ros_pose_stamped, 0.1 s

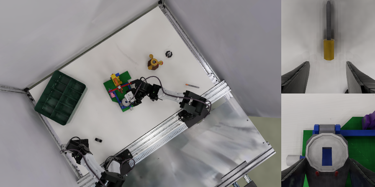R 295 14 89, 10 88 -46, 99 -12 1, 58. L 216 432 36, 21 35 -91, 85 -53 -1, 47. Camera 205 -15 1425, 6 -4 -100, -56 -83 0
right_pose: {position: {x: 0.2949, y: 0.0144, z: 0.0885}, orientation: {x: -0.637, y: -0.569, z: -0.390, w: 0.344}}
right_gripper: {position: 0.0579}
left_pose: {position: {x: 0.2156, y: 0.4318, z: 0.0362}, orientation: {x: -0.855, y: -0.474, z: -0.182, w: 0.104}}
left_gripper: {position: 0.0471}

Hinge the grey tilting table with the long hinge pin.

right_pose: {position: {x: 0.2950, y: 0.0144, z: 0.0884}, orientation: {x: -0.637, y: -0.569, z: -0.389, w: 0.344}}
right_gripper: {position: 0.0168}
left_pose: {position: {x: 0.2210, y: 0.4361, z: 0.0293}, orientation: {x: -0.857, y: -0.468, z: -0.191, w: 0.099}}
left_gripper: {position: 0.0474}
